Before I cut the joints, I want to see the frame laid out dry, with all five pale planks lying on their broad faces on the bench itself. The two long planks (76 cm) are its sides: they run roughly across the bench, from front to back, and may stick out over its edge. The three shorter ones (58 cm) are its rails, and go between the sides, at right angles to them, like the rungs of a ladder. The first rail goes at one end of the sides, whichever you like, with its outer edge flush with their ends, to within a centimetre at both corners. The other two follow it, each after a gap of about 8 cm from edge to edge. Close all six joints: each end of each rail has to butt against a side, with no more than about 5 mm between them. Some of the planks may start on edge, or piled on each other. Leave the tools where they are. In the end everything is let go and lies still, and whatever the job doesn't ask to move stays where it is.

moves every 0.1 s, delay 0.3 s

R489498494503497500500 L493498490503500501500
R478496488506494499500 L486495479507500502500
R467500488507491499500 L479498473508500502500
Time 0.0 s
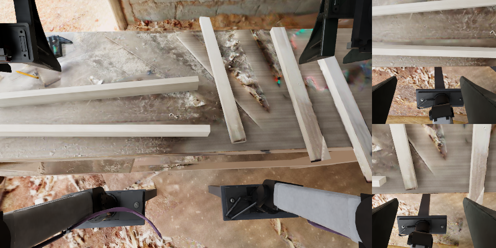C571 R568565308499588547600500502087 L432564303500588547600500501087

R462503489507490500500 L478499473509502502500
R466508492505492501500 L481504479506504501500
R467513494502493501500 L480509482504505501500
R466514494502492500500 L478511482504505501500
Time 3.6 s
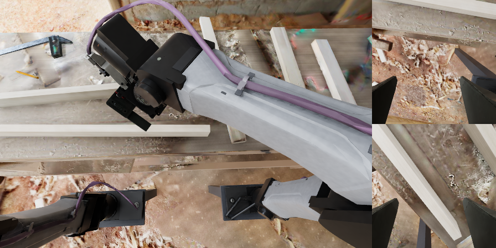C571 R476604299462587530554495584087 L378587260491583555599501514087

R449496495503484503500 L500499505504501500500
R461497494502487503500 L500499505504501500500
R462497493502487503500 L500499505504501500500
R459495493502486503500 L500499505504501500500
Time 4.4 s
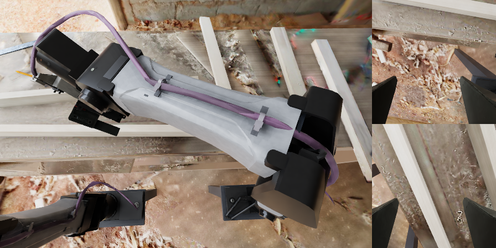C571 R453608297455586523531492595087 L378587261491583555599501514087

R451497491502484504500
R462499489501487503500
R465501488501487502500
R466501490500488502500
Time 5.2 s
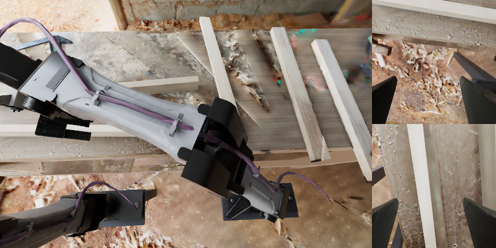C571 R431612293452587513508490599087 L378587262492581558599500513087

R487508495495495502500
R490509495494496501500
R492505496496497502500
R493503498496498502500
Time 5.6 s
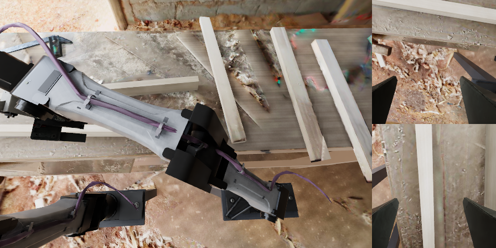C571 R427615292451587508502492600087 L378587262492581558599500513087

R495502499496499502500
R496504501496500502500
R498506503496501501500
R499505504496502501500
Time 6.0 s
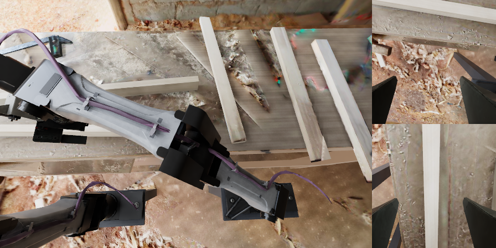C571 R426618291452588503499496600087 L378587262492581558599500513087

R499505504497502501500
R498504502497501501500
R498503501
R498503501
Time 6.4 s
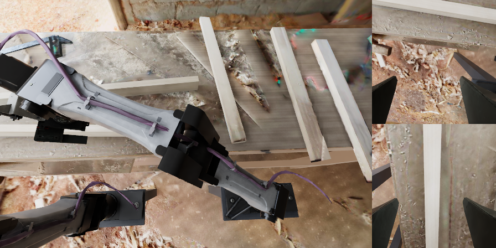C571 R426619291452588502499498600087 L378587262492581558599500513087

R498503501
R498503502
R498503502
R498503502
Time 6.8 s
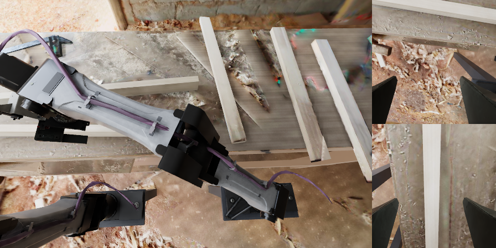C571 R426619291452588501499498600087 L378587262492581558599500513087

R498503502
R498502502
R498502502
R498502502
R498502502
R497512503497502501500
R496521503497502502500
R498521503496502501500
R502518501496502500500
R498509502498502502500
R499511501498501502500
R498506501498501502500
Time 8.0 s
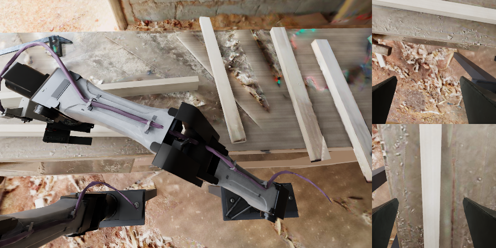C571 R425626291453588501500499600087 L378587262492581558599500513087

R498502501498501502500
R497500501498501503500
R498503501498501503500
R499505501498501502500
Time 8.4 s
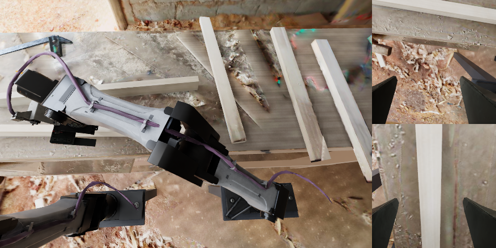C571 R426631291453588500500500600087 L378587262492581558599500513087

R499498500
R499493500500500502500
R499492500
R498490501501500503500
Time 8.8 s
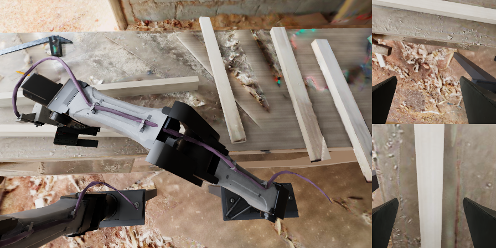C571 R426634291453588500500500600087 L378587262492581558599501513087

R497490501501500503500
R497489501501500503500
R496486502501501504500
R496486502501501504500
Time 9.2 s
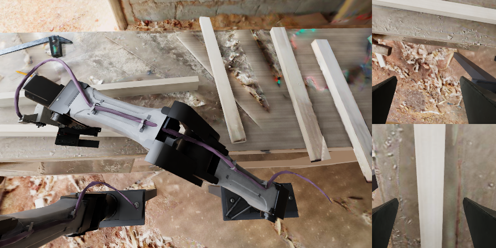C571 R426636291454589499500501600087 L378587262492581558599501513087

R496485501501500504500
R496484502501500504500
R496484502501500504500
R496484502501500504500
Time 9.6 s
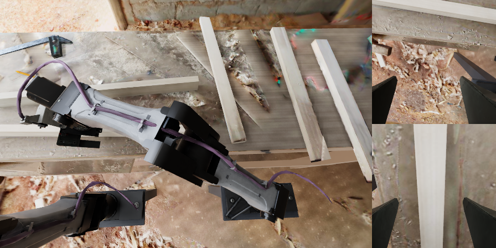C571 R427636291454589499500501600087 L378587262492581558599501513087

R496484502501500504500
R496484502501500504500
R496484502501500504500
R496485502501500504460
R497486501501500503460
R498491500500500502460
R499496500500500501460
R499498500499500500460
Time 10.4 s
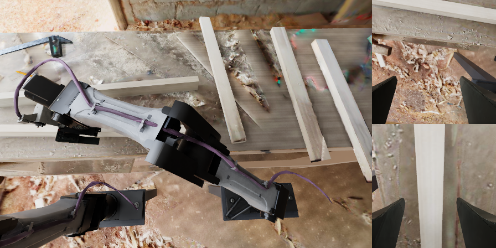C571 R426635291453588500500500600070 L378587262492581558599501513087

R500498500499500500477
R499498500499500501477
R499497500499500501476
R496484501501500503490
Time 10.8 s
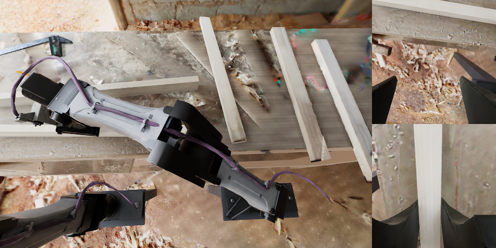C571 R426633291452588500500500600024 L378587262492581558599501513087

R494470502503500505490
R491455503505500508490
R489441504507500511490
R486430505508500513490
R485418506511500515490
R484425506510500515490
R486420505512500515490
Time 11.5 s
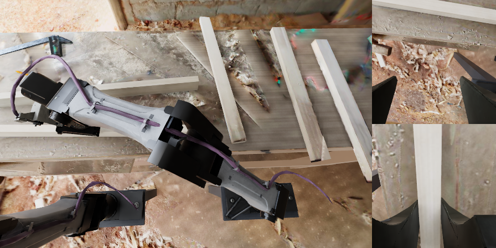C571 R427632291453588501501500600024 L378587262492581558599501513087

R487421503512500514490
R493418500514500511490
R492429499512500511490
R495425499514500511490
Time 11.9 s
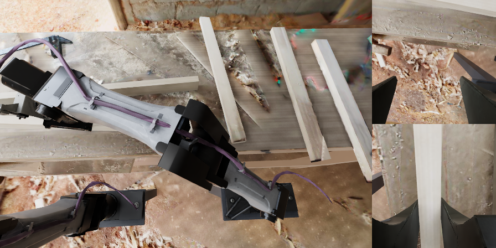C571 R425621293448585506502494600024 L378587262492581558599501513087

R495433500513500510490
R508440508513504508490
R518447515513507507490
R529456522511510506490 L503500505499503500500
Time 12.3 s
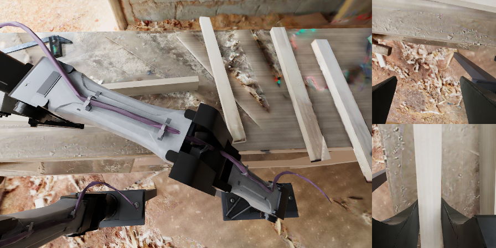C571 R425611292447584512502487599024 L378587262492581558599501513087

R534465526510512505490 L505501509498506501500
R537474532509514505490 L508501511498508501500
R528477528507512504490 L507501510498508501500
R528477527507513504490 L509505511497510501500
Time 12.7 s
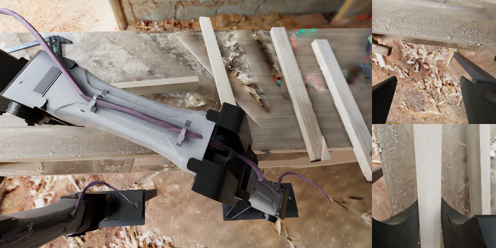C571 R431604294447582520506480598024 L378587262492581558599501513087

R529476525507513505490 L511508514496512501500
R535474525508514505490 L513511517495515500500
R527471522508512506490 L509508512496511501500
R527471525509513506490 L509509513496512501500
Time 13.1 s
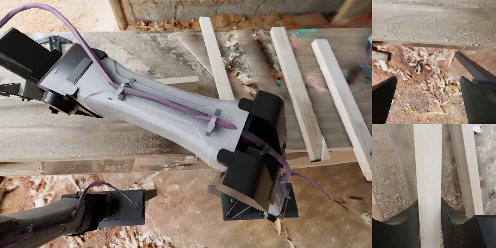C571 R442605301451583528516476596024 L380588265496581558600501505087

R530473525509514505490 L511511515495514501500
R537477526508515504490 L512512520494516501500
R528477523508512504490 L508510514495512501500
R528476526509513504490 L508511514495512500500
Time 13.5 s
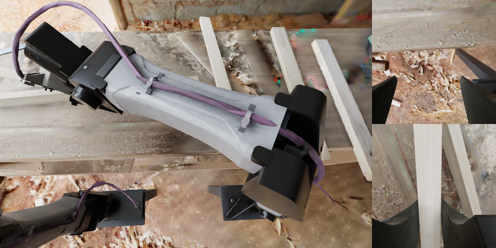C571 R452605306455582536525473593024 L384590270503583556600501493087

R530476526509513504490 L509513516495514500500
R537478527509514503490 L511514521495516501500
R529477524509512503490 L508512515495512501500
R529477525509513502490 L508509515495512502500
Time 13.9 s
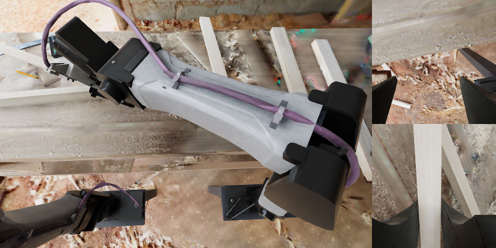C571 R462605311460581542535471589024 L387592275509584553598503479087

R531478525510513502490 L507508518496514502500
R537479527510515502490 L508509523496516503500
R530478524509513502490 L504506518497512503500
R531477525510513501490 L505505518497512504500
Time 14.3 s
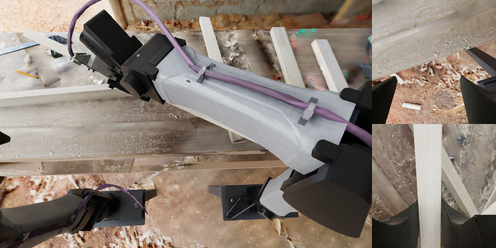C571 R472605316465581548542468585024 L390594280514586550595503468087

R533478525510513501490 L506505520497514504500
R540479527510514500490 L508506525497516504500
R532479524510512500490 L504504519497512504500
R533478525511512499490 L503502520498512505500
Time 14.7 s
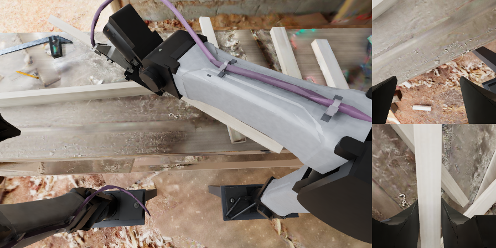C571 R483605321472579554551465578024 L394596287520587545589504454087

R534479525511512498490 L504502522498514505500
R540479527511514498490 L507505527498517505500
R533479524510512498490 L504504520498513505500
R534480524510512496490 L505504521498513505500
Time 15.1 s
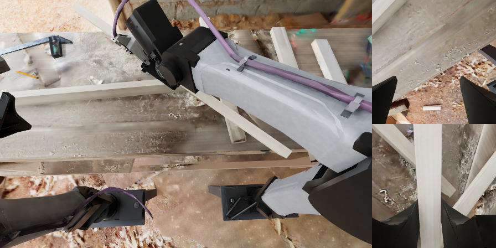C571 R493605326479578559559462571024 L397599292524588540582503442087

R536483525510512495490 L506503524499514506500
R540485527510512494490 L508506528498517506500
R545486530510514493490 L510507528498518506500
R546485532510514492490 L509507529498518506500
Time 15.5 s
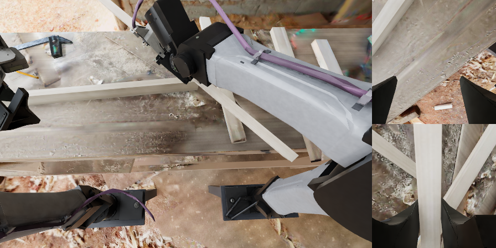C571 R503605332488577563565458564024 L401601298528590534573504431087

R542486531510514492490 L509506528499518506500
R543486531509514492490 L509506528499517506500
R543486531509514491490 L509506528500517506500
R544486532509514491490 L510506529500518507500
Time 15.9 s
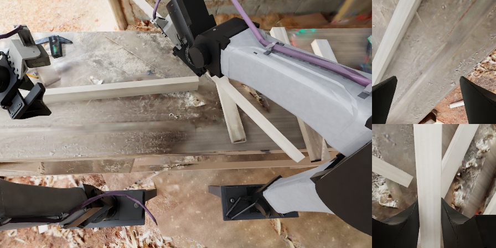C571 R516605339499575566570453554024 L406604306531591527559504419087

R532487527508511492490 L506503522500513506500
R533487526507511491490 L506504522500513506500
R536485528507512491490 L506504524500514506500
R543483532508513490490 L510506528500517506500
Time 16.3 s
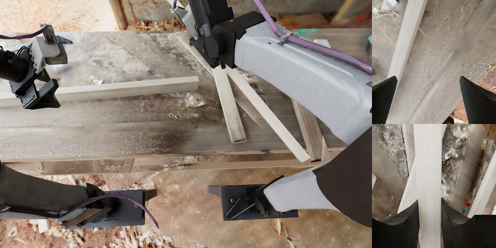C571 R528604345510572569573448543024 L410607313532592521545505411087

R535481529509512491490 L508505521500514505500
R536479528509512490490 L508506520499513505500
R537479529509513490490 L508505521500514505500
R543479532509514489490 L511508524499516505500
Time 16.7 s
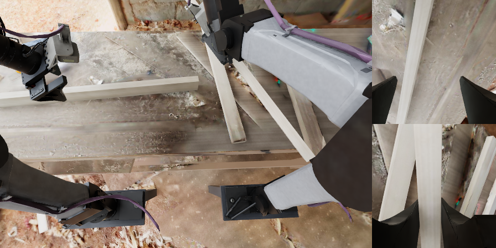C571 R539606349520571568574444537024 L413608319532593517532506406087

R537480527508513490490 L509507518499513504500
R539480525508513490490 L507510513498511504500
R540479526508514489490 L506513510497510503500
R546479530508515489490 L508517510495510503500
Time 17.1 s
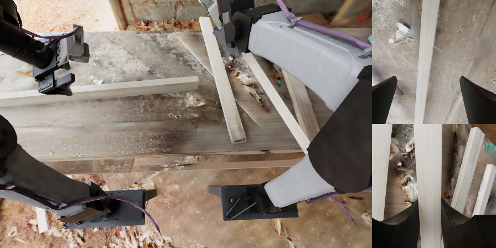C571 R548605354530568567574439528024 L416611325531594514520508402087

R539479524507513490490 L506514508496508503500
R540479523506514489490 L504512506497505502500
R541478524506515488490 L501510504497502501500
R546478527506516488490 L502513502496500500500
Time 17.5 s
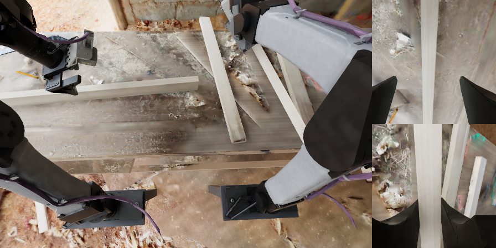C571 R559605359540565565573435520024 L418615326531595508512505401087

R540481518505514489490 L501512502496500500500
R543482516504515488490 L501508502
R544481518504515487490 L502506502
R545480522505515487490 L501505502
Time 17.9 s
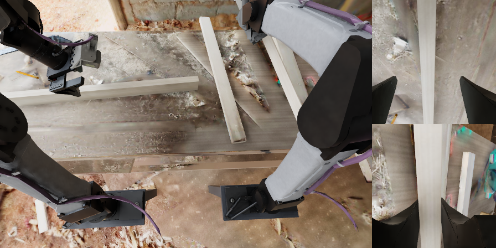C571 R569604365550561562572431510024 L419617327531595505510502401087

R543489517503515487490 L501505502
R538498512502514488490 L502505502
R527512508501511489490 L502505502
R519522506500508491490 L501505502
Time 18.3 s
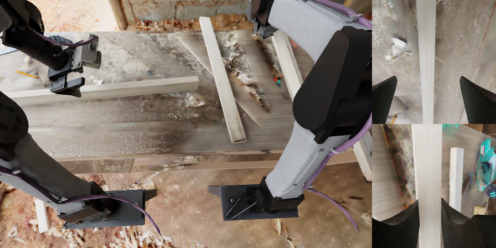C571 R580604370559557557568427503024 L419618327532595505510502401087

R514526503500507492490 L501505502
R512534498498506492490 L502505502
R512540497497506492490 L501505502
R512540496497506492490 L501505502
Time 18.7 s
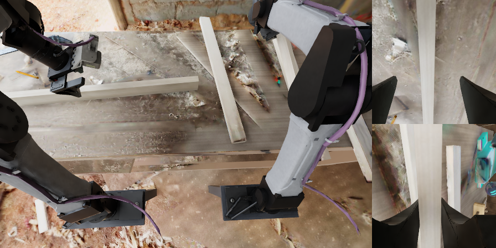C571 R586610373564555553566425498024 L419618327532595505510502401087

R512526496497506492490 L502505502
R510519496497505494490 L501505502
R508513497498505495490 L501505502
R507512498499504495490 L501505502
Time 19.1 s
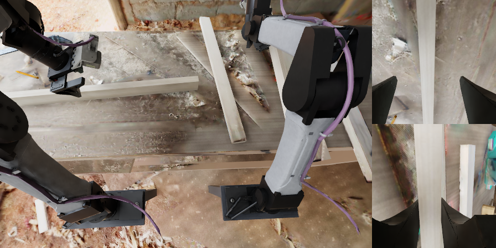C571 R586624373565555552565424499024 L419618327532595505510502401087

R506514498499504496490 L501505502
R505515497498503496490 L502505502
R504513497498503497490 L501503502
R503511498499503497490 L501501502
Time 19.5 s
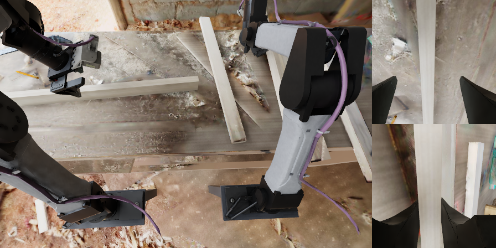C571 R586629373565557551565424501024 L419618327532595505510501401087

R503509499499503497490 L501499503
R503509499499503497490 L501499503
R503510498499503497490 L501499503
R503508498499504496490 L501499503
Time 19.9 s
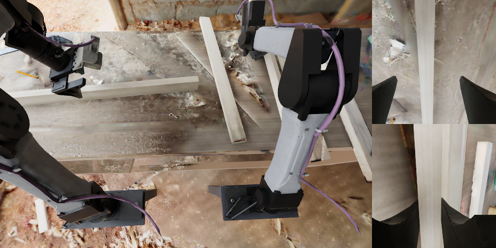C571 R585632372563559550566425504024 L419619326532595503510500401087

R504506498500504496490 L501499503
R505506498499504495490 L501499502
R505506498499504495490
R505505498499503495490
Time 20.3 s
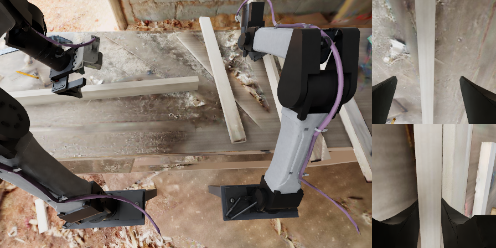C571 R585634372562560550568426504024 L419619327532595503510500401087

R505506498499503495490
R505506498499503495490
R505505498499504495490
R505505498498504495490
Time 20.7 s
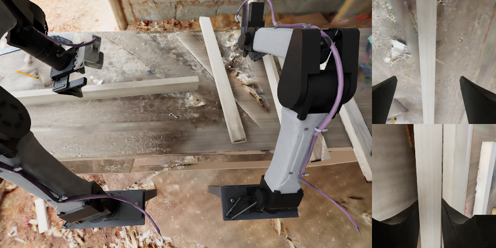C571 R585634372562560550568427504024 L419619327531595503510500401087

R505505498499503495490
R505505498499503495490
R505505498498503495490
R505505498498503495490
R505504498498503495490
R505504498498503495515 L500509501
R505504498498503495515 L500519501
R500492501501503495513 L501529499
R494480505503503496500 L503536492496501499500
R490467507506504497500 L504533490495501499500
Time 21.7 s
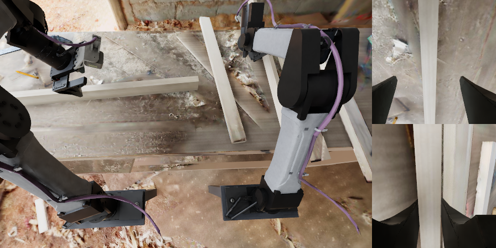C571 R585634372562560551568427504031 L419619328530595505510502401087

R484456511510503498500 L503527490496500499500
R483454512512503499500 L503520491497500499500
R479451508511503499500 L503515491497500499500
R476448505511504499500 L503512491496500498500
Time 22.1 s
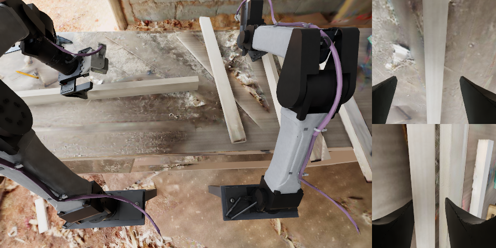C571 R584632372564559549566425504038 L419627330530595506510503401087

R473451503510503503500 L502510491497500499500
R471460501508502507500 L502509492497500499500
R470475497505501514500 L502508492497500499500
R467486495503499520500 L502508492497500499500
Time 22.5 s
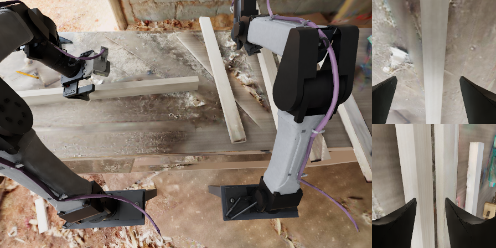C571 R578623373565557550565424501038 L419629329530595506510503401087

R463490494502498525500 L502508492497500499500
R458489494502498528500 L502508492497500499500
R455487494502497529500 L502508492497500499500
R454487493501497530500 L502507493
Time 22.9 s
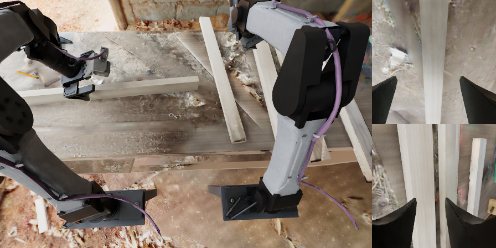C571 R570618369559564549573431502038 L419630329530595506510503401087

R454488491499497530500 L501505495
R453488491498496530500 L500502498
R453489490498496529500
R453488489497496529500
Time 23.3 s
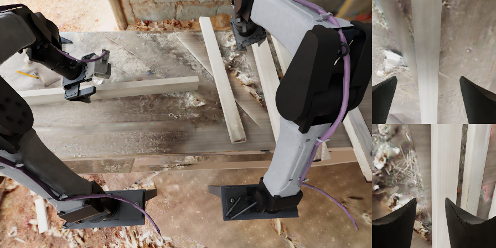C571 R561617365541579546587452506038 L419631328531595503510500400087

R457495488495496527500
R461501489493496524500
R468509488492497520500
R475513491493498515500
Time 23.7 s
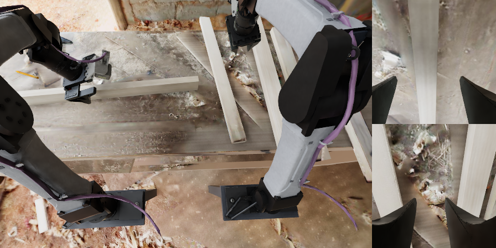C571 R550617360518589541596476510038 L419632327531595503510500400087

R480517491493499512500
R484520490492499509500
R487523489491499508500
R491525490492499505500
